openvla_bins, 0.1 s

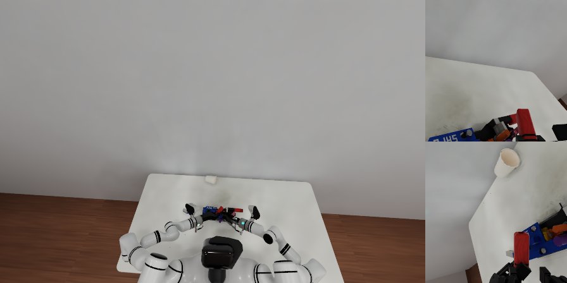R 67 476 1104, -71 0 70, 42 81 42, 34. L 29 475 1131, 75 6 66, 66 4 -75, 20. Camera 1338, 0 -66 -75

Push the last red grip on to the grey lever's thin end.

127 125 134 128 128 128 143 128 128 128 128 128 128 0
